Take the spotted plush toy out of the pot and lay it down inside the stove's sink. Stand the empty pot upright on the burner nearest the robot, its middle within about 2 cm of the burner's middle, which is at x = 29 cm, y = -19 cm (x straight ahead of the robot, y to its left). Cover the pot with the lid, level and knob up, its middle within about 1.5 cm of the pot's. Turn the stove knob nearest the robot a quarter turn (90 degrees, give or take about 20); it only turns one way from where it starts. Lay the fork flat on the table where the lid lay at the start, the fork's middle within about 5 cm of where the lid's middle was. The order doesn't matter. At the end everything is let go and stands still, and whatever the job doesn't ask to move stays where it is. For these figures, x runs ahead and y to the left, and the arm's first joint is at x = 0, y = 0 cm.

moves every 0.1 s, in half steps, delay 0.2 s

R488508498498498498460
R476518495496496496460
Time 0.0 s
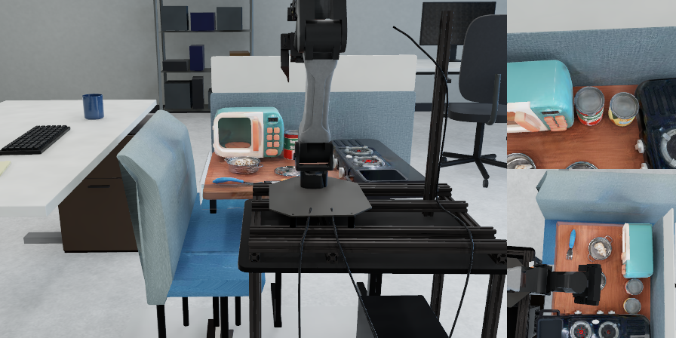C516 R531544615501564577600501498073

R456536490490492494460
R441554486486490491479
R443568482482492489500
R445580478479494487500
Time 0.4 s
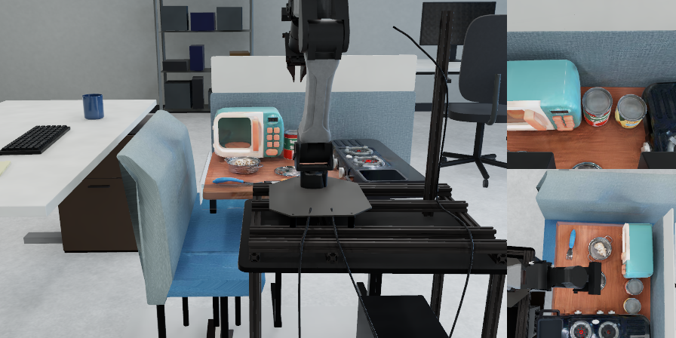C516 R524545615498564577600499504017

R445584480479496485500
R441588480477496485500
R465572483481500487500
R467570483483500487500
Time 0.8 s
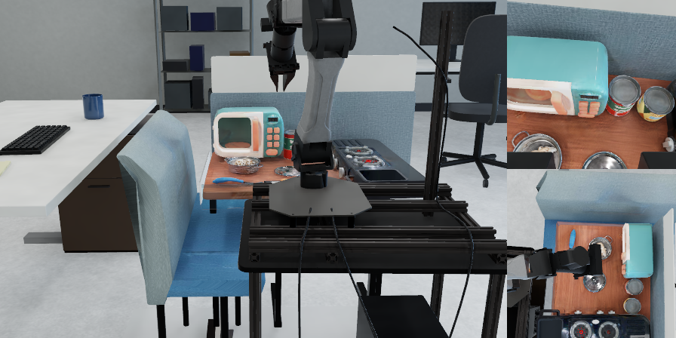C516 R512553613495570572599494512016

R461572480483498485500
R443584476479494485500
R463574478481498487500
R465572479483498487500
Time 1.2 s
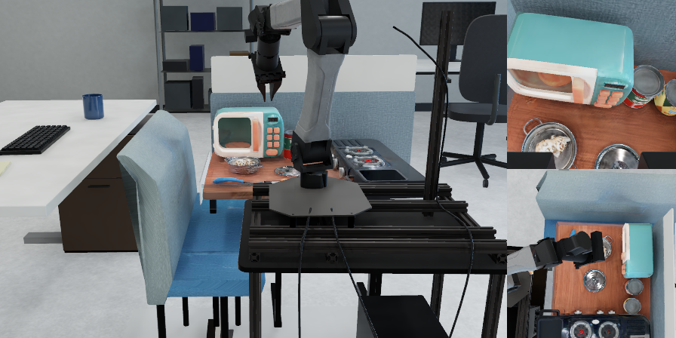C516 R504560611496574567598490517016

R459570478483496485500
R443580476481492483500
R463566478485496485500
R463560482486498487500
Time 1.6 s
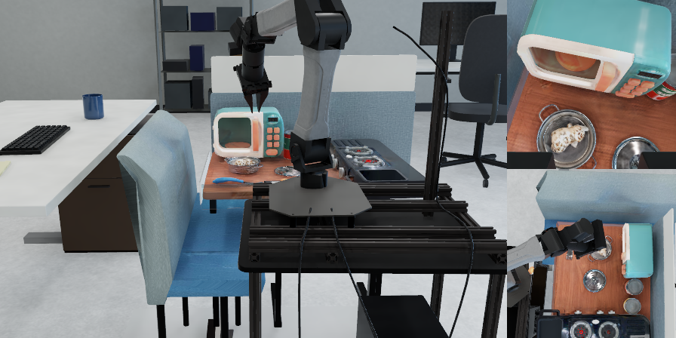C516 R495568609496579561596486523016

R459556484486496487500
R447562484485494485500
R456548488488494490500
R464536491492496492500
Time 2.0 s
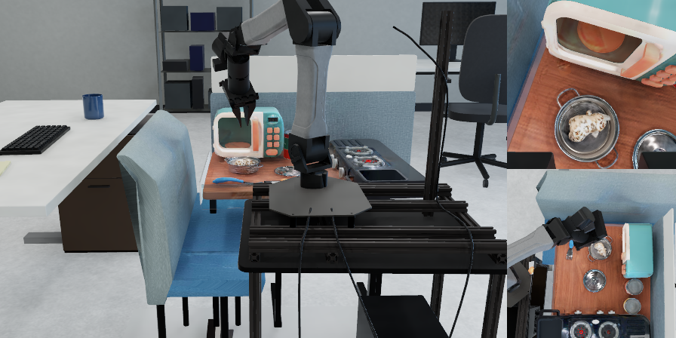C516 R487577606499584555594483529016

R470530493494498492500
R470530493494498492500
R476530491494498492500
R482526491494498492500
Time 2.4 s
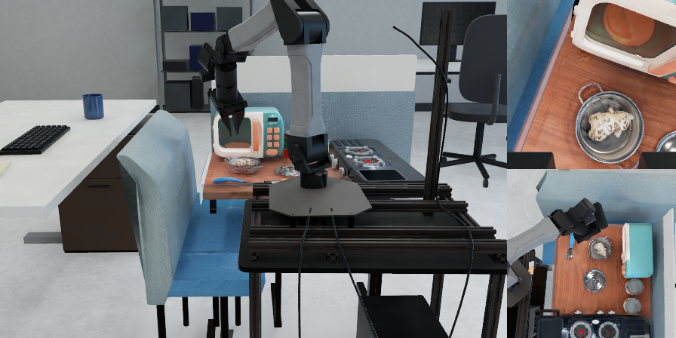C516 R482581605499585552593481532016

R488520494496500494500
R494522492496500494500
R498524492496500494500
R500530490496500494500
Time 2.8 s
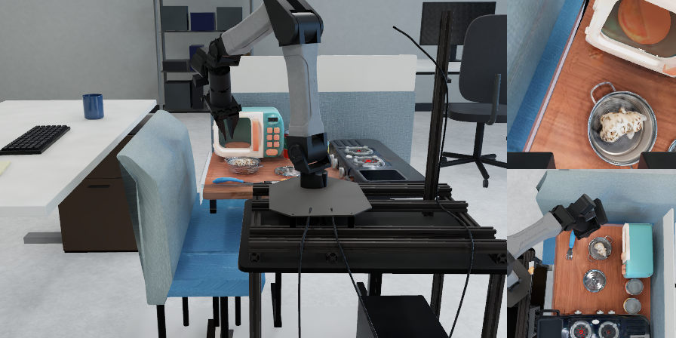C516 R479583605500586551592481533016

R502532488496500494500
R505532486496500494500
R509534484494500492500
R513534481494500492500
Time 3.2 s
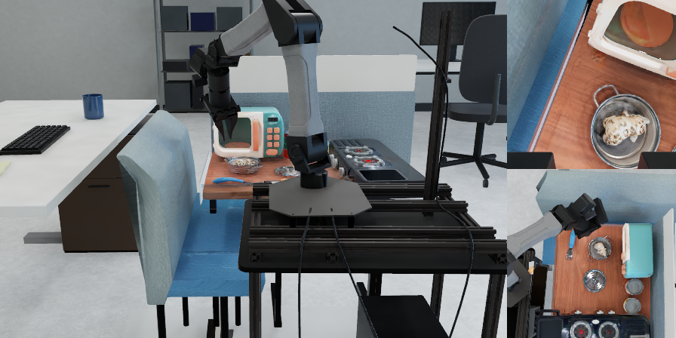C516 R478583605498585552592481533016

R513534481492500492500
R513534481492500490500
R513530483492500492500
R511526484494500492500
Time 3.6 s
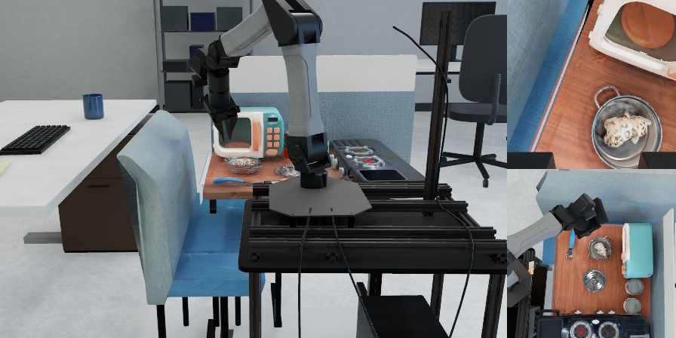C516 R478584605499585552592481533016

R508518488496500494500
R502508494
hold
hold
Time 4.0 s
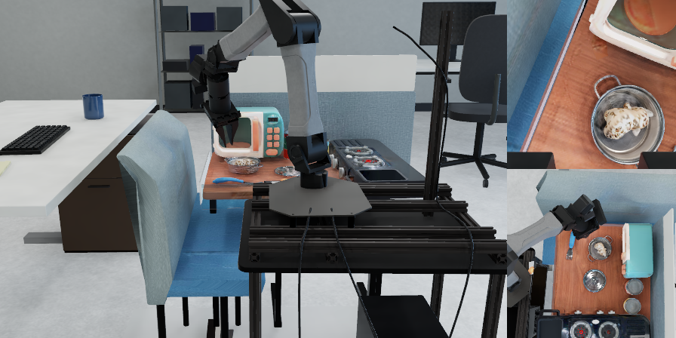C516 R479587603501587550592479534016

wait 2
R506510510
R509520520
R509542536500498502500
R508558546500494500500
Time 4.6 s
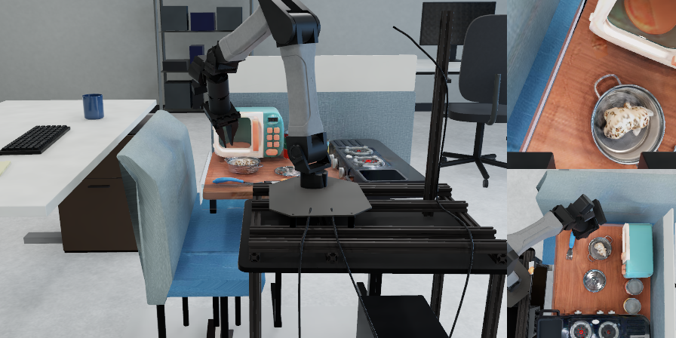C516 R479589604502586550592479534016

R512552539496492500500
R511552530494490498500
R505546532496492500500
R505544532498494502500
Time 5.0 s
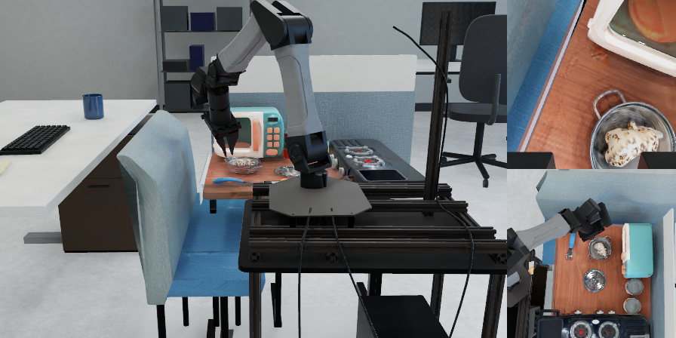C516 R479598610501586551591478534016

R507538526496494502500
R503522526500494504500
R497512526500496504500
R495506526
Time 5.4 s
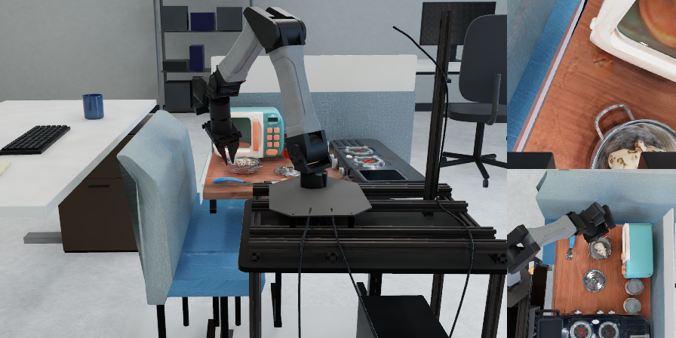C516 R479604614500586551591478536016

R495502526502496504500
R493496522502496506500
R491492518502496506500
R494494510500496504500
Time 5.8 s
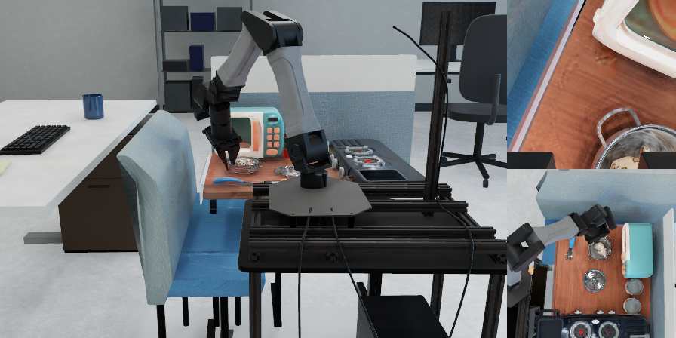C516 R479607615501586550590478537016

R494498506
R494496506
R496496506
R498496508
R498496508
R498496508
R498498508
R496498506
R498498504
R500498504
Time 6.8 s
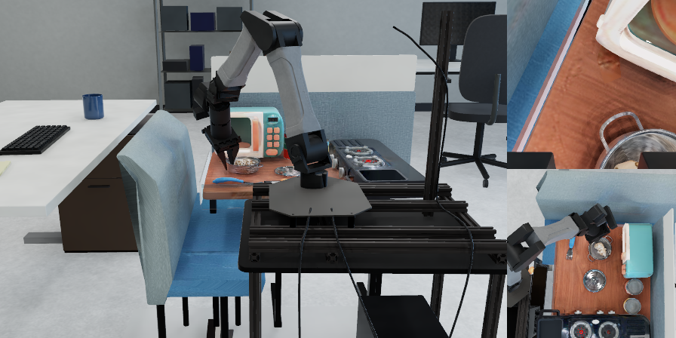C516 R479607615499586550590479538016

R500498504
R502496504
R502496504
R500496504
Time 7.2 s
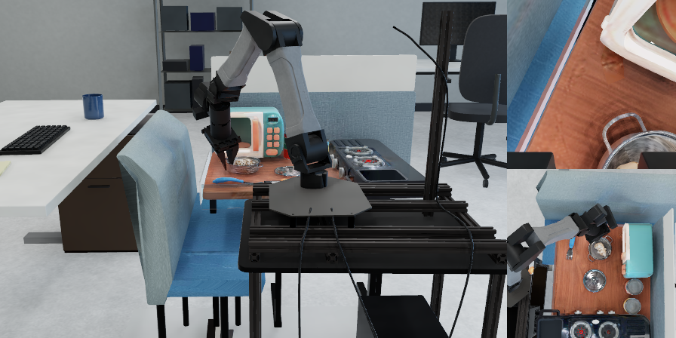C516 R479607615498587550590479539016

R498496504
R498498502
R498496502
R498498502
R498498502
R498498502
hold
hold
R498498502
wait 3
R500498502500500500484
R498498502500500500484
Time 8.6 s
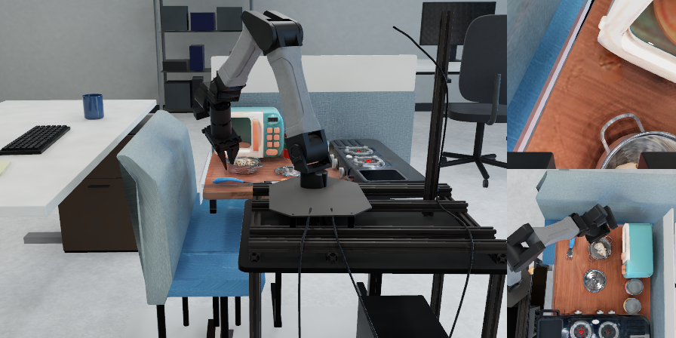C516 R479607615499587550590479539016

R498498502500500500495
R500498502500500500495
R500498502500500500495
hold
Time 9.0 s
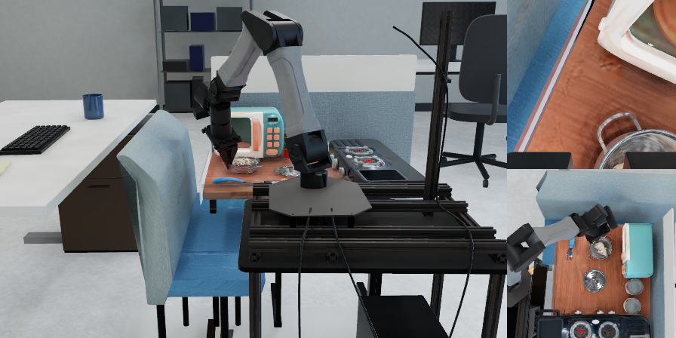C516 R478607615498586550590479538006

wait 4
R500482500502500500495
R498462502504500502495
R498432504
R494404508508498504495
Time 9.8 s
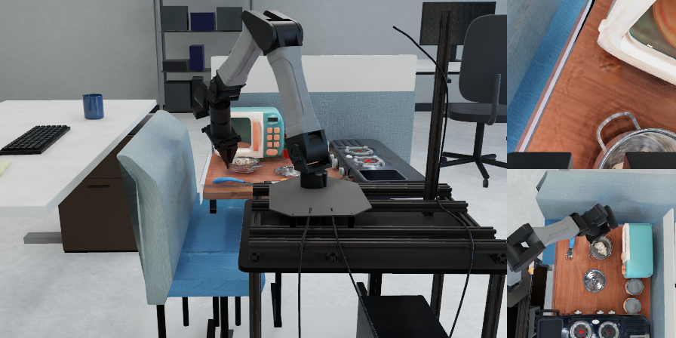C516 R479607615499587549590479539006

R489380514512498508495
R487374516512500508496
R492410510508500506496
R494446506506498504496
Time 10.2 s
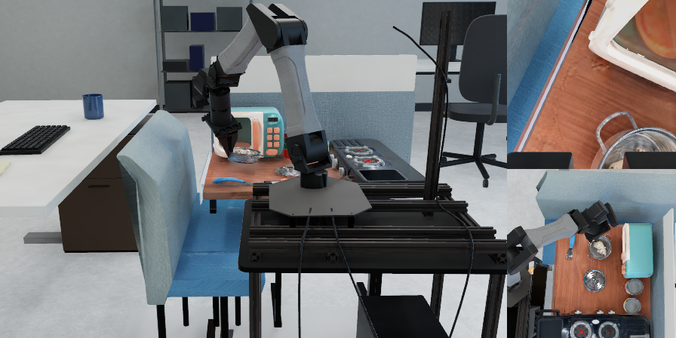C516 R479593615500588548590479539005

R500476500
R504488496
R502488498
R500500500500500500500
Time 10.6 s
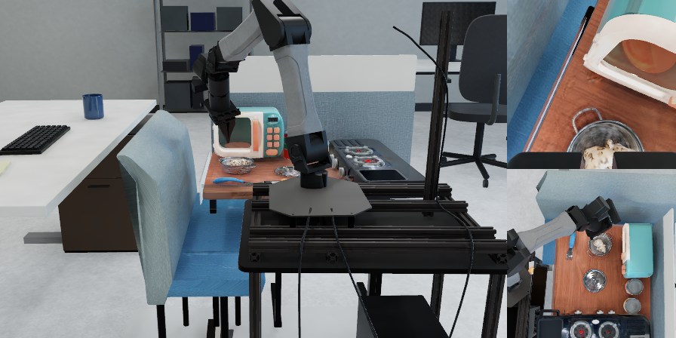C516 R478588616499587550590479539000

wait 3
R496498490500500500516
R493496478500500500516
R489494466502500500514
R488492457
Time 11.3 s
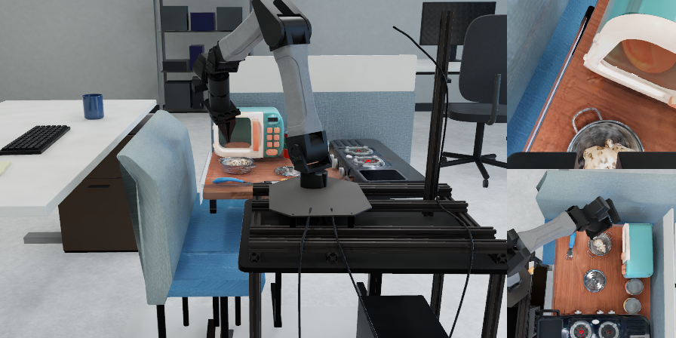C516 R478588615499587549590479539019

R488492449
R494498452
R500504458
R503506466
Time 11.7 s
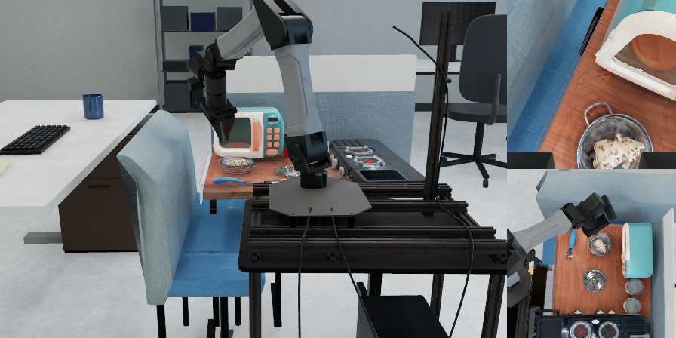C516 R475586611497586551590480540017

R505506468
R505504466
R503502464
R501502464
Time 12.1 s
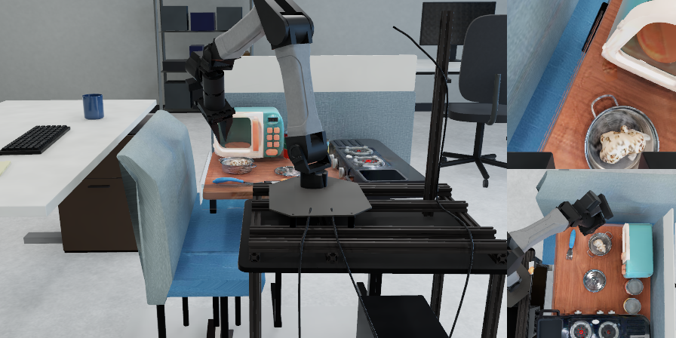C516 R475586609498586550590480539017

R503504472
R507506476
R511508480
R511508480
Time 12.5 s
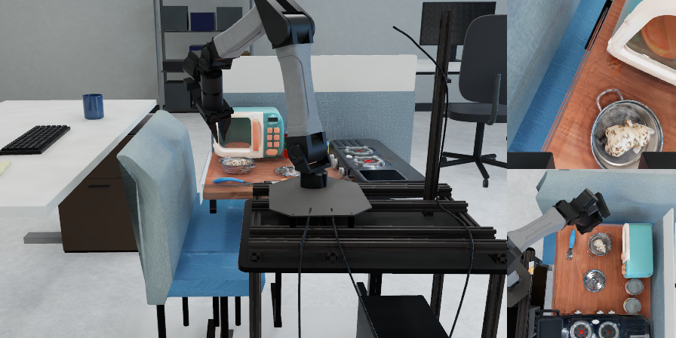C516 R474585607497586551590480539017

R509506480
R509506482
R505504486
R502502492
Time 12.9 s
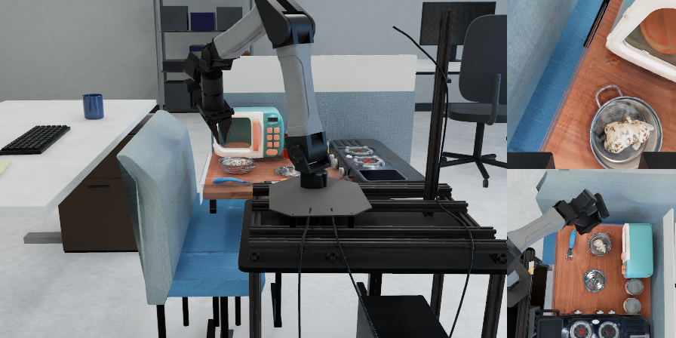C516 R474586605498586550590479539017

hold
hold
hold
hold
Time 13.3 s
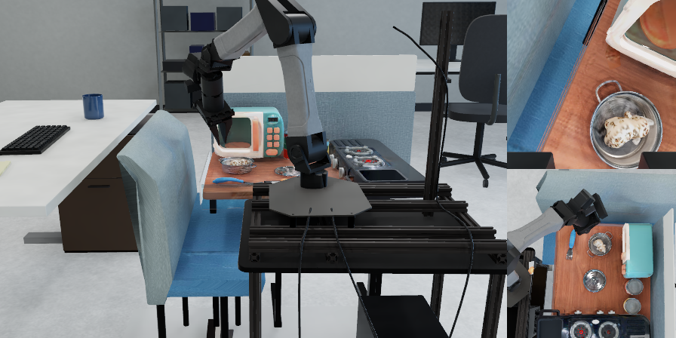C516 R475586604499586550590479538017

R506520506
R511538514496496498500
R513562525496490498500
R513580535496482498500
R517582527490482494500
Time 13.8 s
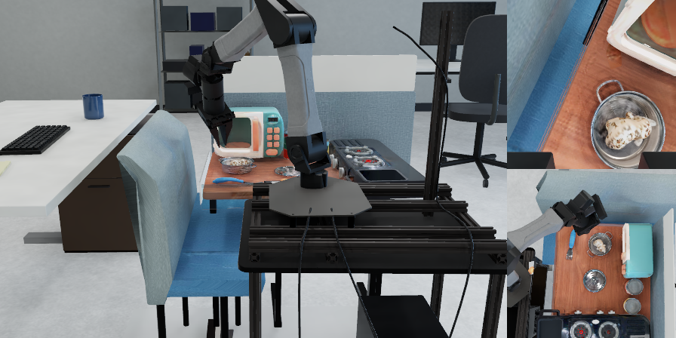C516 R474588606497585553590479539017

R519584519486486491500
R509574522490488496500
R505566524492490498500
R509564518490492496500
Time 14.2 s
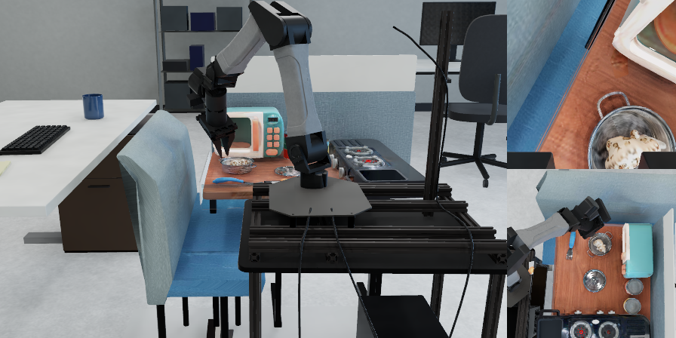C516 R475598610494585553588479543017

R510552512490494496500
R505542514494496498500
R501532518
R499530520
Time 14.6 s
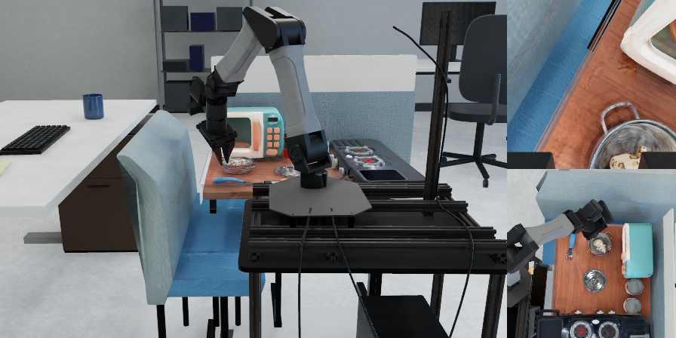C516 R475603613494585552586478545017

R499530522496498500500
R497522524
R495512518
R494508510498494502500
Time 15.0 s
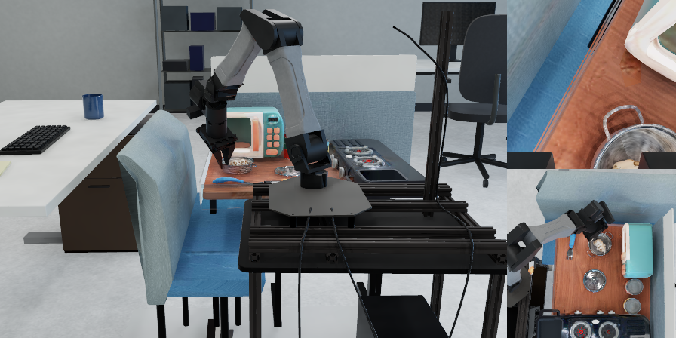C516 R475606613495586551586478545017

R494506506498494502500
R494506506498494502500
R494506506498496504500
R496506508
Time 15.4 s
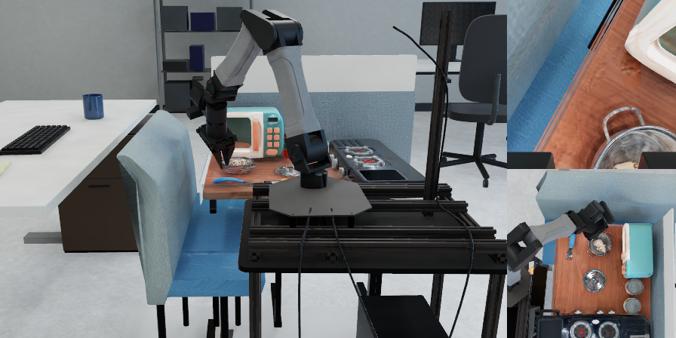C516 R475606613495586551586478546017

R496506508
R496506506
R496506506
R498506506
R500506504
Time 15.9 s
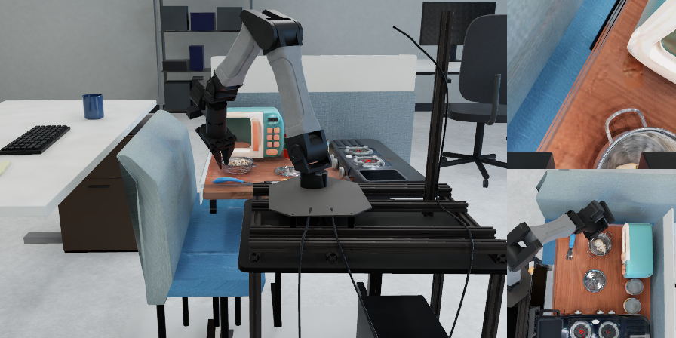C516 R474606613493586551586479547017

R502506504
R502506504
R502506504
R502506502
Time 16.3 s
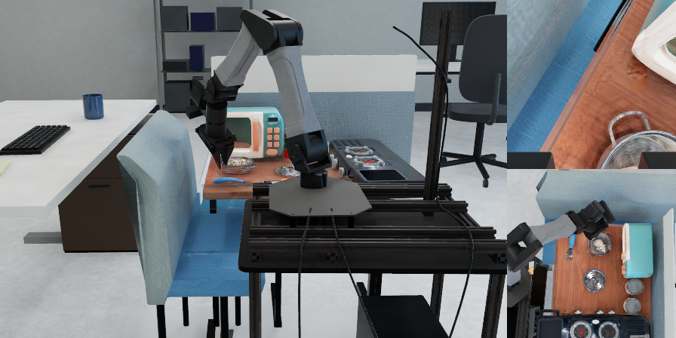C516 R474606614492586551586480548017

hold
hold
R498498504
hold
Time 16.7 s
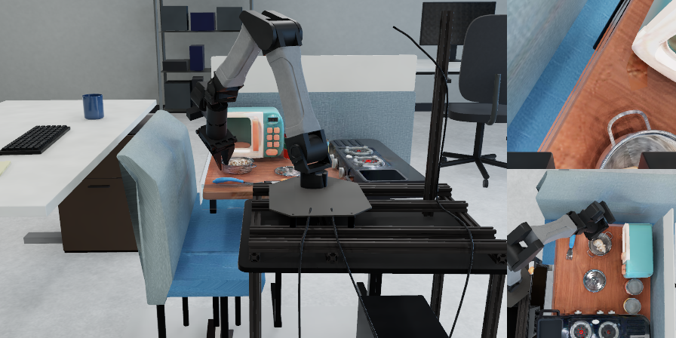C516 R474607614492586550586480548017

R498498504
R498496504
R498496504
R498496504
R498496502
hold
R500498500500500500484
R500498500500500500484
R500500500500500500495
R500500500500500498495
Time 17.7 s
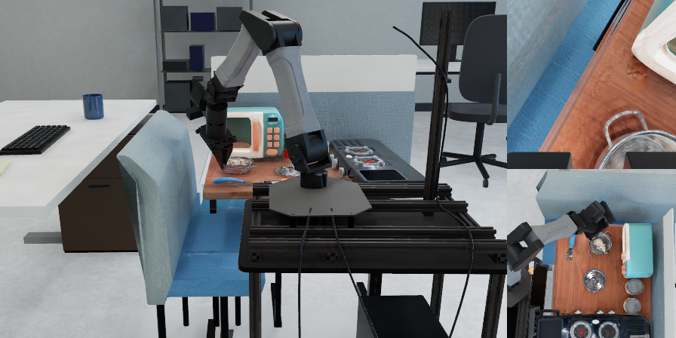C516 R474607614492586550586480548006

R500500500500500498495
hold
hold
hold
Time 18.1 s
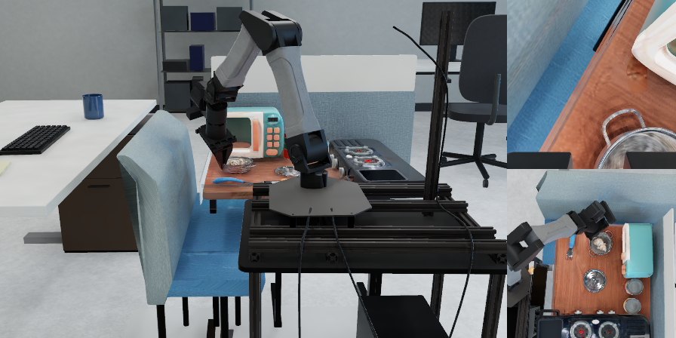C516 R474607614492586550586480548006

hold
R500480500502500500495
R498460504506500502495
R496432504506500504495
R496402506508500506495
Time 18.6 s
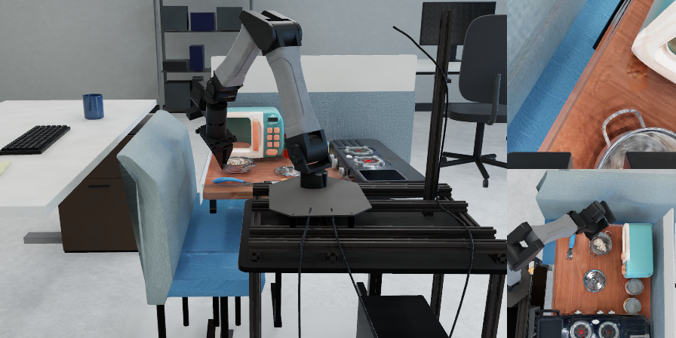C516 R475607613493587549585480548006

R490376512512500508495
R487368517514500511495
R489402514510500508495
R494440508506500504495
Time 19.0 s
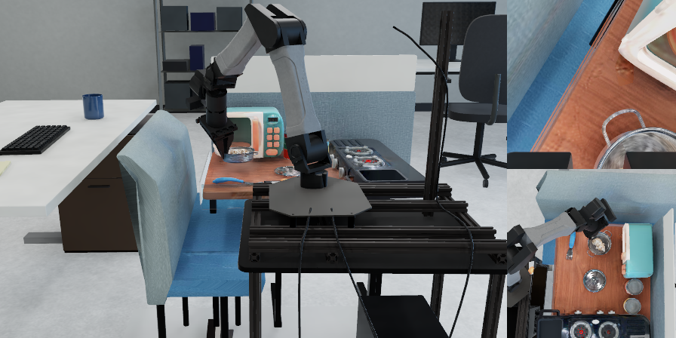C516 R475594613494588548585479548006

R498470502
R500482500
R500482502
R500482502
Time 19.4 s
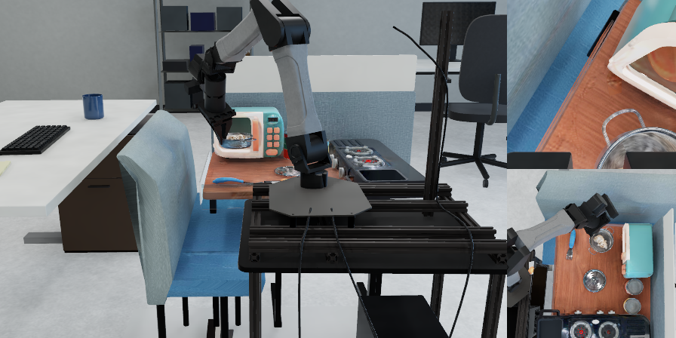C516 R474589614493587549585480548006

R498484502
R498484502
R500486500
R500490500
R500496500
hold
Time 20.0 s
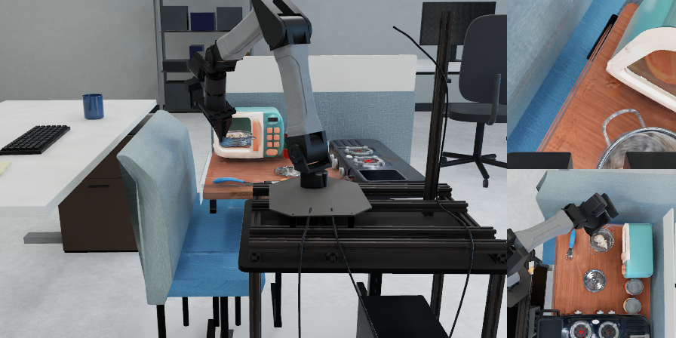C516 R474586614492586550586480548006

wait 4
R526510497498506498495
R552516492496512496495
R581516489496518496495
R597516486496524496495
R597514486498526498495
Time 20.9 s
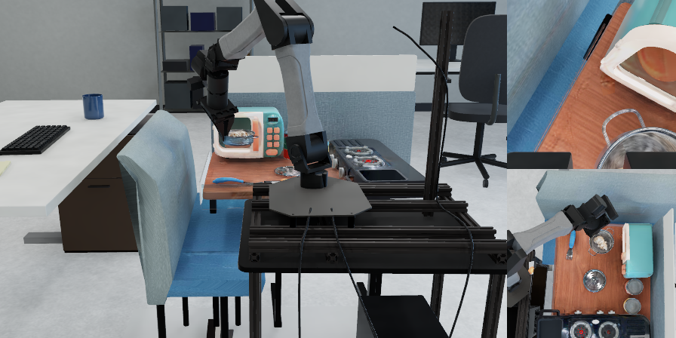C516 R479586614495587550587480545006

R593512486498526500495
R593512484498526500495
R595514484498526500495
R569516485498520500495
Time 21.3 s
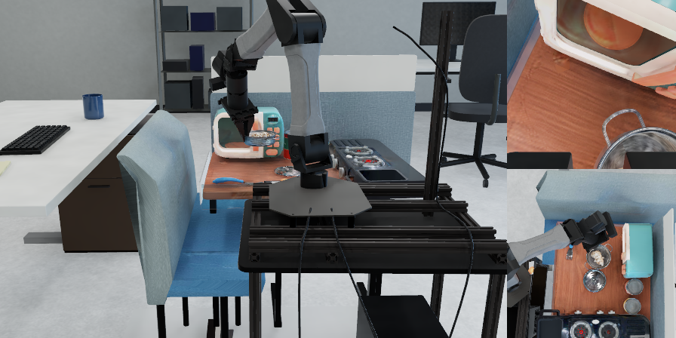C516 R495586613502586550592479533006

R569516485496520500495
R575518483496520500495
R591518482496524500495
R567516483496518502495
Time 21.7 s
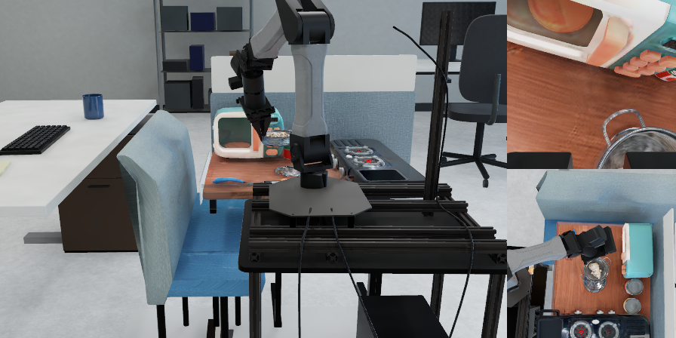C516 R507586612508586550595479521006

R565516483496516502495
R569518481496516502495
R585518477494520502495
R561518480494514502495
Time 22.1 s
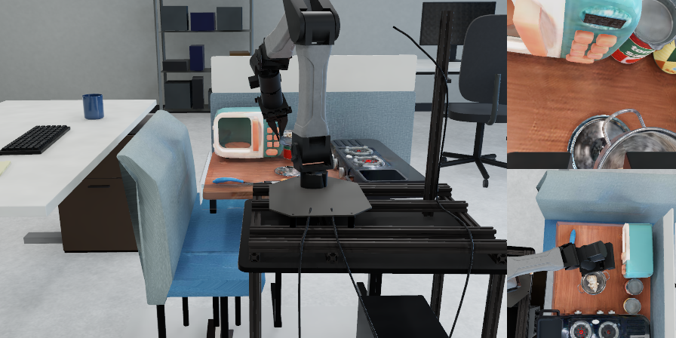C516 R519586612514586550597479509006

R559518480494512502495
R565522479494512502495
R581522475494518502495
R559520478494512502495
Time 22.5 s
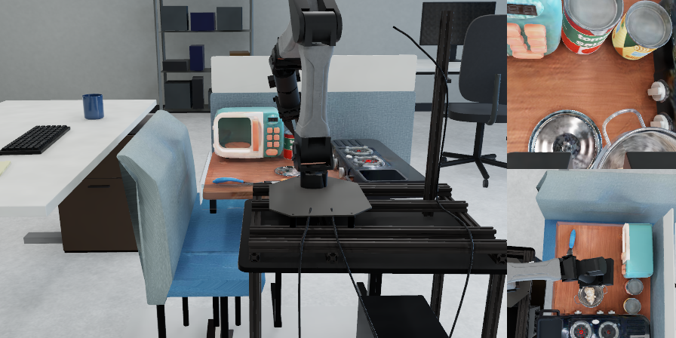C516 R531585611520586548598478498006

R555518484494512504495
R561518488496512506495
R578518491496518504495
R558518494496512504495
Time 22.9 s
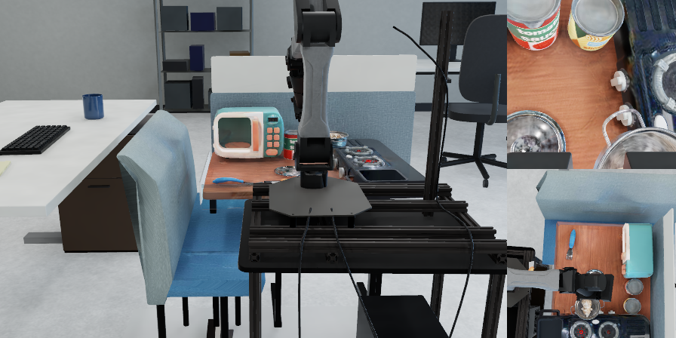C516 R543586610526586545597478487006

R554520494496510504495
R560520496496512506495
R576518495496516506495
R556516498496512506495
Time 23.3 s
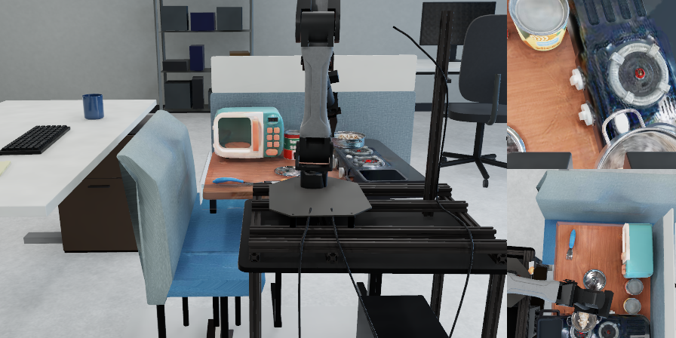C516 R555586608530586542595478476006

R544528498496508506495
R536542495496506506495
R534550489494508506495
R519556487492504508495
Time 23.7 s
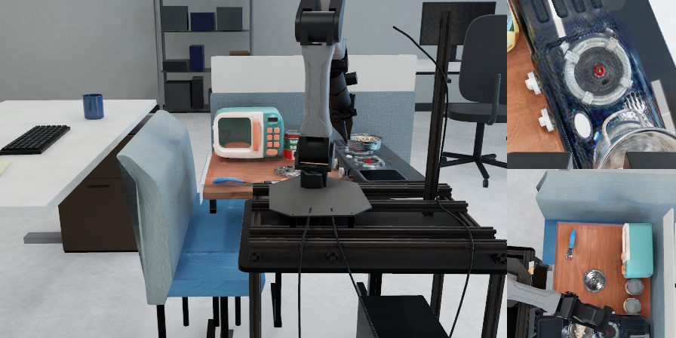C516 R565587607534586539592478468006

R501562486492500508495
R493564484490498508495
R486542489494496508495
R486518501498494504495
